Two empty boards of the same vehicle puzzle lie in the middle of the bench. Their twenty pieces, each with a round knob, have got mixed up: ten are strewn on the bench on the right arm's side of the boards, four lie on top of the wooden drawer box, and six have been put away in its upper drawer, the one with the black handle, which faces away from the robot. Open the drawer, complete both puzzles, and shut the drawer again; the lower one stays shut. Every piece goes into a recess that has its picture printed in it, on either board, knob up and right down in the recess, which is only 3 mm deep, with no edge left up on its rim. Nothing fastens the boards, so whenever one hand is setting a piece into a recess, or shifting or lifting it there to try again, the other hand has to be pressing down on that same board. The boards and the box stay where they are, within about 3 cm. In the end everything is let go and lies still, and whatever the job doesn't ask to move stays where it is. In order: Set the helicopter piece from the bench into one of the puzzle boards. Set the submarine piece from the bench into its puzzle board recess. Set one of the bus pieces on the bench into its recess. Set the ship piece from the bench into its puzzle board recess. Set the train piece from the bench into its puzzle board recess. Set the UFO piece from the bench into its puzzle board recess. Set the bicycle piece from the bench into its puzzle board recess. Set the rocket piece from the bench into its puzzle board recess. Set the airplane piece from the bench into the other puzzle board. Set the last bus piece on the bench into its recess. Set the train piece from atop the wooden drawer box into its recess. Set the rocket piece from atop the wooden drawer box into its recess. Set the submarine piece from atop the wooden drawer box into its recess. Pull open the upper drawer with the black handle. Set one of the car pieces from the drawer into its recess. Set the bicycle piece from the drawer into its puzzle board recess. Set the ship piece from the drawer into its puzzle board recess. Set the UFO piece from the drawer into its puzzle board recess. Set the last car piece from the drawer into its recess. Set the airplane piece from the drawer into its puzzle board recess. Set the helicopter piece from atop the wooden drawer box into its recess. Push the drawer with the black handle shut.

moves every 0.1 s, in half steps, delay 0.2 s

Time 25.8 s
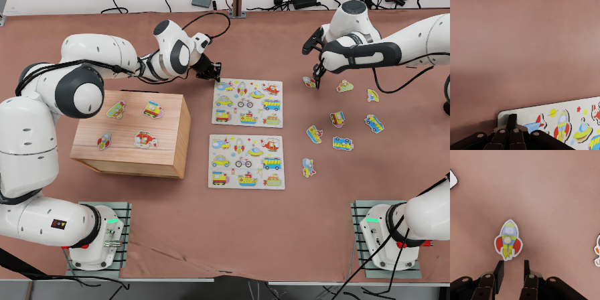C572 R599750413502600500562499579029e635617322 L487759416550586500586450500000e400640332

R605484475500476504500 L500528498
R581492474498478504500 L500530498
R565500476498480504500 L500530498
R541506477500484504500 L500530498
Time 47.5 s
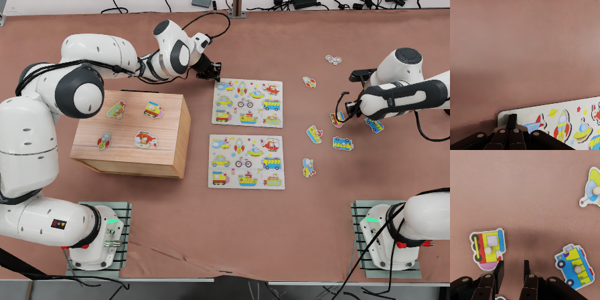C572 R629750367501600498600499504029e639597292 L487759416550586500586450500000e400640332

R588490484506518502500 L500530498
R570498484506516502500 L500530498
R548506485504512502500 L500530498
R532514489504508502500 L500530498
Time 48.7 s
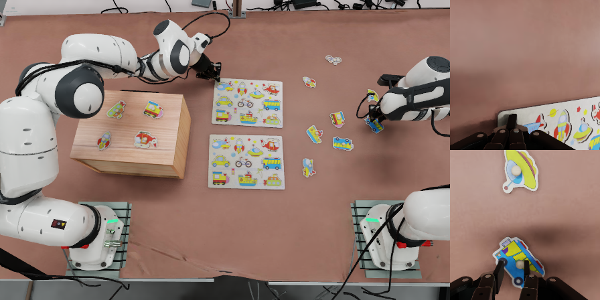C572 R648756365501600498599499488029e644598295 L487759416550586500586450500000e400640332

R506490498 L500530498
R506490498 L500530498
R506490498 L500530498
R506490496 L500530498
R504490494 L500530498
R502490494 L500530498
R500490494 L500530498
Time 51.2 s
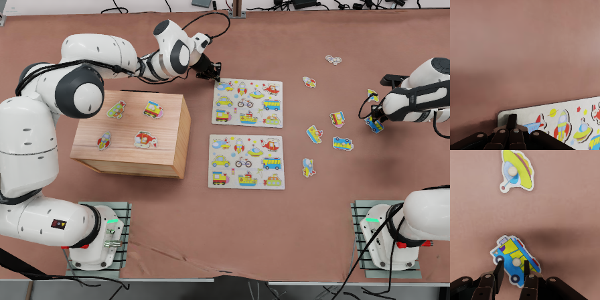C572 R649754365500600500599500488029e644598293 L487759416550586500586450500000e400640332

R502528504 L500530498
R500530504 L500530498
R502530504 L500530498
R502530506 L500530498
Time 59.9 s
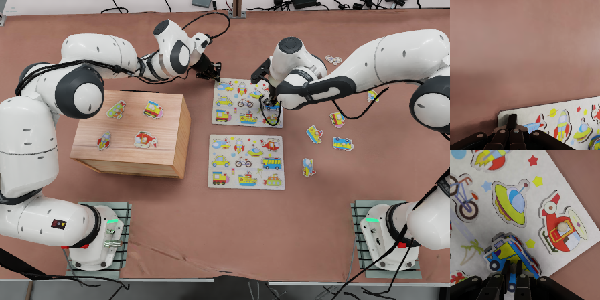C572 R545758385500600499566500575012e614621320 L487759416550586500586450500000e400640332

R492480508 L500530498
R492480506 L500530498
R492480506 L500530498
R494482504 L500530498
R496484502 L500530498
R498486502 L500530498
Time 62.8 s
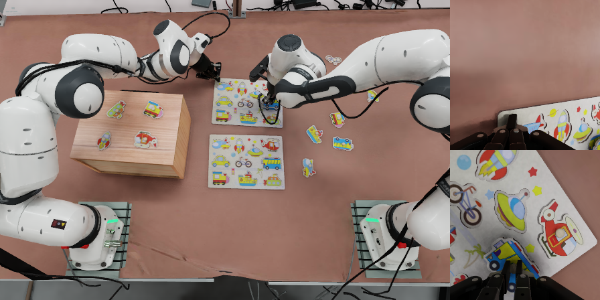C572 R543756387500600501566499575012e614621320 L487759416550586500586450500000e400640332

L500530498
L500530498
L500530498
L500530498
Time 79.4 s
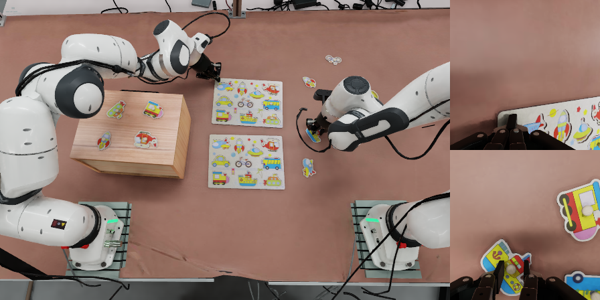C572 R589760354500600501599500487020e627601298 L487759416550586500586450500000e400640332

R500504494498500500488 L500530498
R500504494498500500488 L500530498
R500504494 L500530498
R502504494 L500530498
R502504494 L500530498
R500504494 L500530498
R500504494 L500530498
R500504494 L500530498
R502504494 L500530498
R502504494 L500530498
R500504494 L500530498
R500504494 L500530498
R502504494 L500530498
R500504494 L500530498
R500490494 L500530498
R500474494 L500530498
R492446496498490500490 L500530498
R482418499498482500490 L500530498
R452406509498468500490 L500530498
R429400518500460500490 L500530498
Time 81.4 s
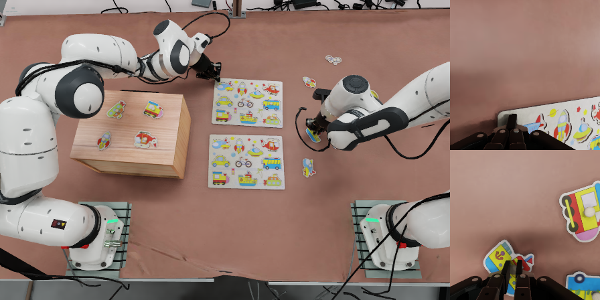C572 R587759354500600500599500488012e627601298 L487759416550586500586450500000e400640332

R405422523500454500490 L500530498
R391448525500452500490 L500530498
R383470525498450500490 L500530498
R379488529498448500490 L500530498
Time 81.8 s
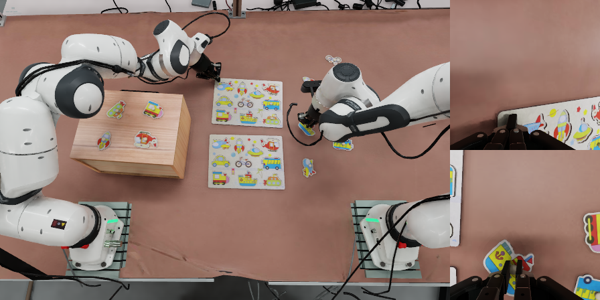C572 R576748357500600501600500507012e626599293 L487759416550586500586450500000e400640332

R377498533496448498490 L500532498
R377502537496448498490 L500532498
R375500540496448498490 L500530498
R373496540496448500490 L500530498
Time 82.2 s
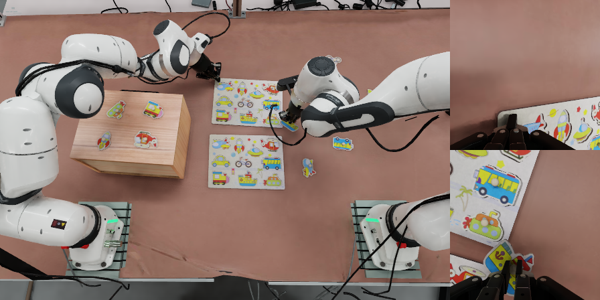C572 R555746361500600502594500533012e620603299 L487759416550586500586450500000e400640332

R373494540498448500490 L500530498
R373492540498448500490 L500530498
R383498539498452498490 L500530498
R393502537498456498490 L500530498
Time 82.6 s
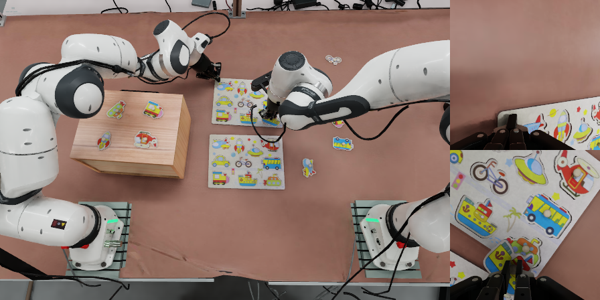C572 R537747366499600502584500555012e613611307 L487759416550586500586450500000e400640332

R413514532498462498490 L500530498
R431522526496466500490 L500530498
R455526519496472500490 L500530498
R474524515498476500490 L500530498
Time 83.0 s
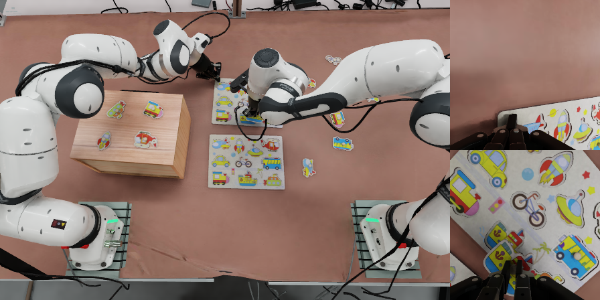C572 R524750370500600502573499568012e607618313 L487759416550586500586450500000e400640332

R486514512498482500490 L500530498
R492504508498488500490 L500530498
R494494508500492500490 L500530498
R494486506500492502490 L500530498
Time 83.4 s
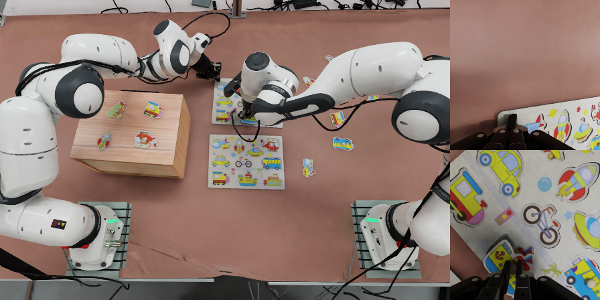C572 R520757371500600500567500574012e603625317 L487759416550586500586450500000e400640332

R494482506500492502490 L500530498
R494480506500494502490 L500530498
R494480506500494502490 L500530498
R496480506500494502490 L500530498
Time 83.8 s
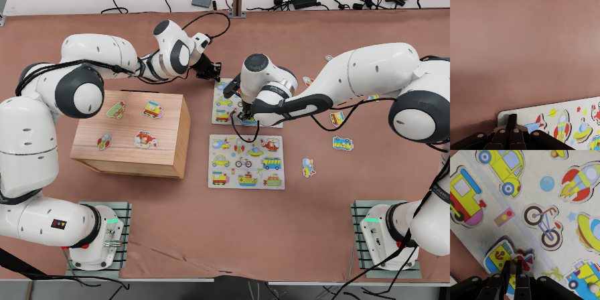C572 R520758371500600500567500575012e603626318 L487759416550586500586450500000e400640332

R496480506500494502490 L500530498
R496480506500494502490 L500530498
R496480506500494502490 L500530498
R496480506500494502490 L500530498
R496480506 L500532498
R498484502 L500532498
R502488498 L500530498
R504490494 L500530498
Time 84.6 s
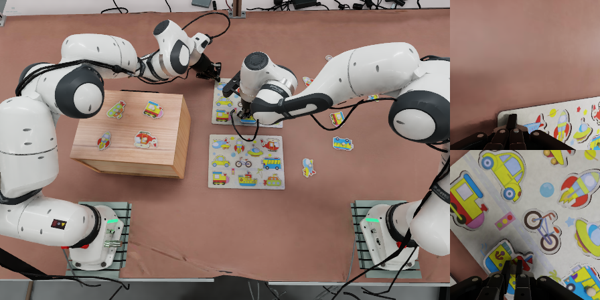C572 R519757372499600501565499576012e603626318 L487759416550586500586450500000e400640332

R504492494 L500530498
R506492494 L500530498
R506492494 L500530498
R506492496 L500530498
R506492496 L500530498
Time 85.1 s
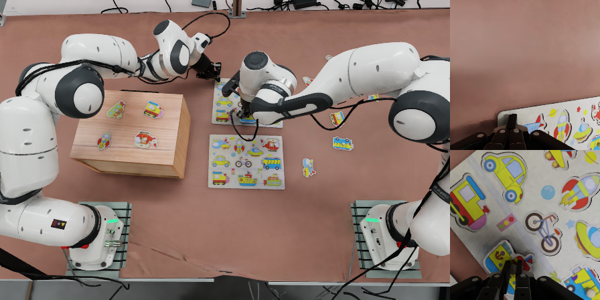C572 R518757372499600501564500577012e603626318 L487759416550586500586450500000e400640332

R506492496 L500530498
R506492496 L500530498
R508492496 L500530498
R506492496 L500530498
R506494496 L500530498
R504496496 L500530498
R504498494 L500530498
R504500494 L500530498
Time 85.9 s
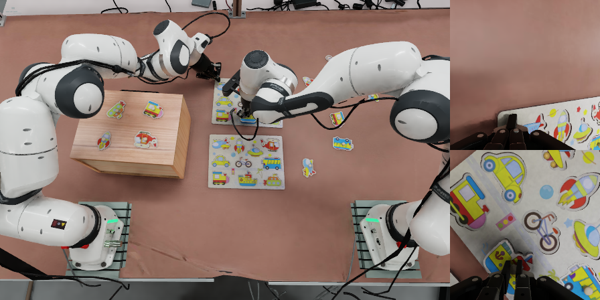C572 R519756372500600501564500577012e603626318 L487759416550586500586450500000e400640332

R502504494 L500530498
R502508496 L500530498
R502512496 L500530498
R502516496 L500530498
R502516496 L500530498
R502518496 L500530498
R502518496 L500530498
R500518496 L500530498
R500516496 L500530498
R500516498 L500530498
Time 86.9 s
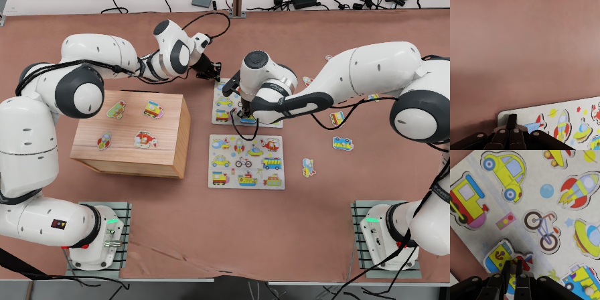C572 R519757372500600501564500577012e603626318 L487759416550586500586450500000e400640332

R500516498 L500532498
R500516498 L500532498
R500516498 L500530498
R500516498 L500530498
R500516500 L500530498
R498516500 L500530498
R498512502 L500530498
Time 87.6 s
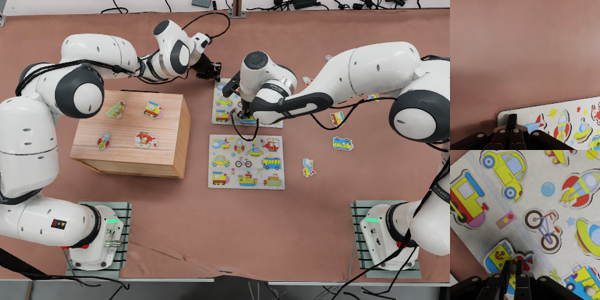C572 R519758372500600500564500577012e603626318 L487759416550586500586450500000e400640332

R496510504 L500530498
R496508504 L500530498
R494508506 L500530498
R494508506 L500530498
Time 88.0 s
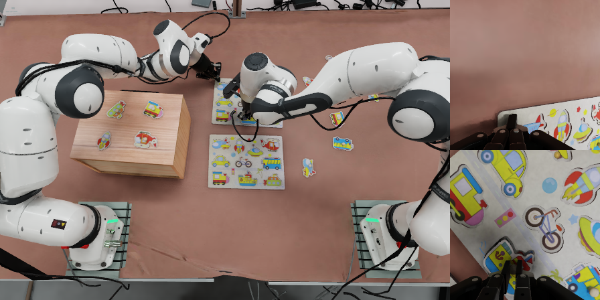C572 R520759371501600499564500576012e603627319 L487759416550586500586450500000e400640332

R494508506 L500530498
R494508506 L500530498
R494508506 L500530498
R496508504 L500530498
R496504502 L500532498
L500532498
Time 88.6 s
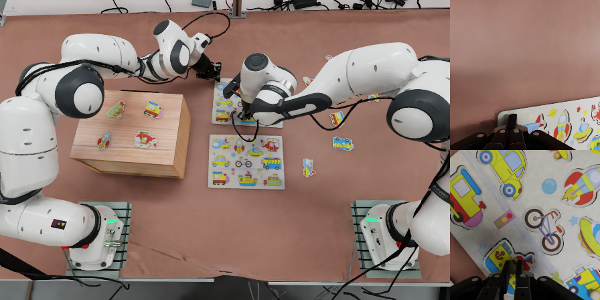C572 R519760372500600500565501576012e603627319 L487759416550586500586450500000e400640332

L500530498
L500530498
L500530498
R498502500502500498517 L500530498
R498502500502500498517 L500530498
R498502500502500498517 L500530498
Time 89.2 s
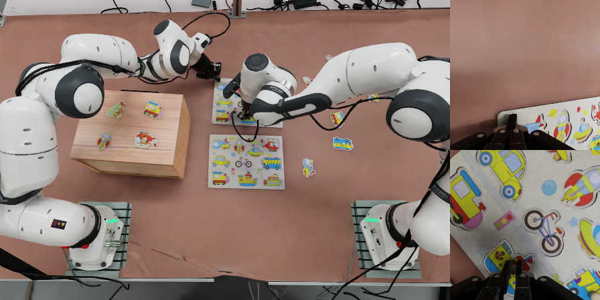C572 R519760372499600500565501576012e603627319 L487759416550586500586450500000e400640332

R500502500500500498509 L500530498
L500530498
L500530498
L500530498
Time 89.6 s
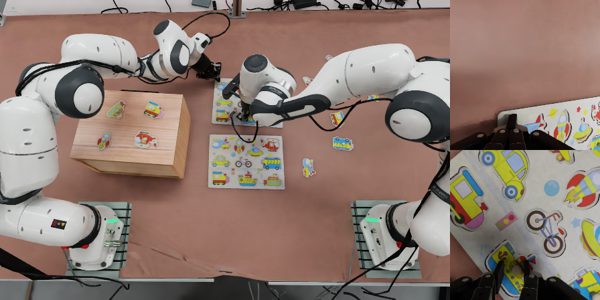C572 R519760372500600500564500577029e602627319 L487759416550586500586450500000e400640332

L500530498
L500530498
L500530498
L500532498
L500532498
L500530498
R502486500 L500530498
R502470500 L500530498
R514444498500508500500 L500530498
R524420497500514502500 L500530498
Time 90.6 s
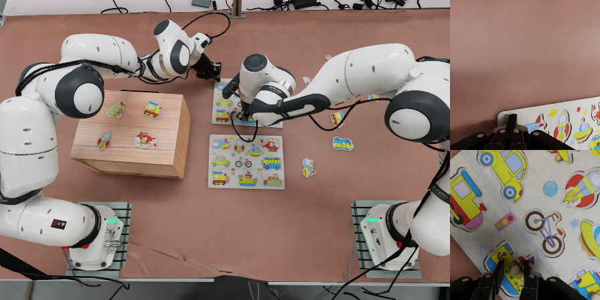C572 R519760372500600500564500577029e602627319 L487759416550586500586450500000e400640332

R560414492500524502500 L500530498
R594416485498528502500 L500530498
R629438474498532500500 L500530498
R647458468498532500500 L500530498
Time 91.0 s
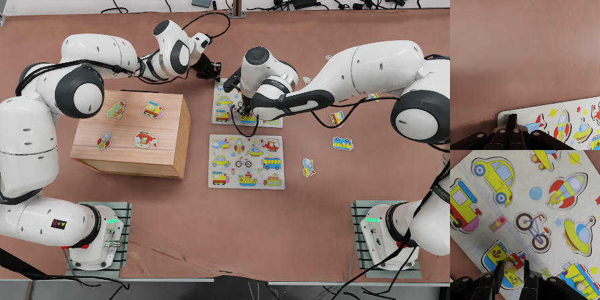C572 R522752375500600501570499571029e606623316 L487759416550586500586450500000e400640332

R649472464498534502500 L500532498
R645482464500534504500 L500532498
R643484466500534504500 L500532498
R643484468502534504500 L500530498
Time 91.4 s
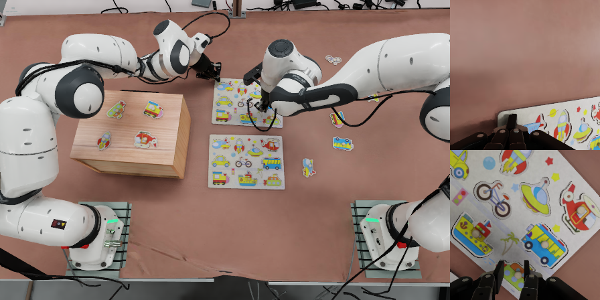C572 R540749375502600500579499562029e613615313 L487759416550586500586450500000e400640332

R641482470502534504500 L500530498
R639480470504534504500 L500530498
R639480470504534504500 L500530498
R637480470504534504500 L500530498
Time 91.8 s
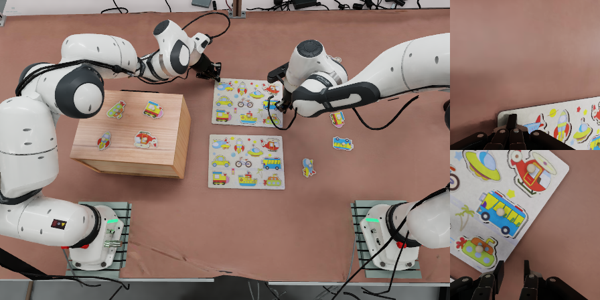C572 R562749374502600499588499548029e622608307 L487759416550586500586450500000e400640332

R637480472504534504500 L500530498
R637480472504534504500 L500530498
R637480474504532504500 L500530498
R635482474504530504500 L500530498
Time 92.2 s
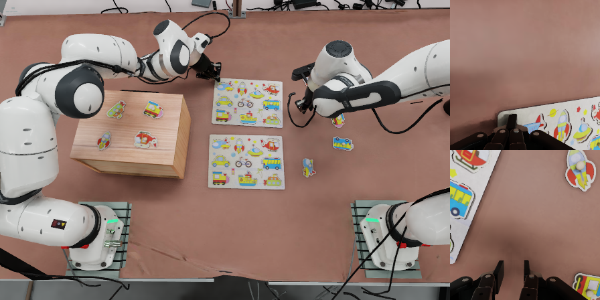C572 R582749373502600498595499532029e628603302 L487759416550586500586450500000e400640332

R625486474504528504500 L500530498
R615490475506524504500 L500530498
R593498477506520504500 L500530498
R577504476506518504500 L500530498
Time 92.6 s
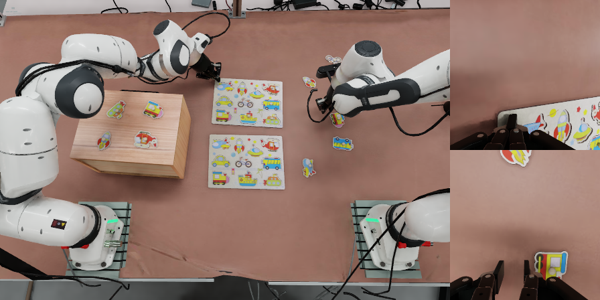C572 R601749373502600498598499517029e633600299 L487759416550586500586450500000e400640332

R553510477504514504500 L500530498
R535514479504512504500 L500532498
R518514483504508504500 L500532498
R508516484504506504500 L500532498
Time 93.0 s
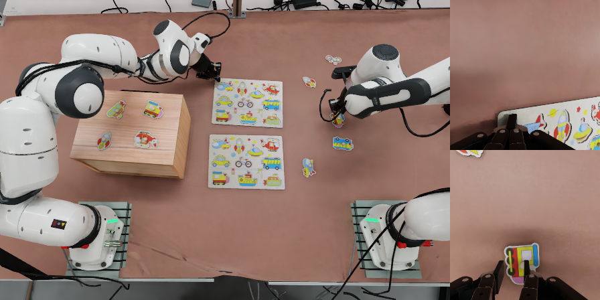C572 R611752372501600498600499510029e635600298 L487759416550586500586450500000e400640332

R504514486504504504500 L500530498
R502512488 L500530498
R502508488 L500530498
R502502490 L500530498
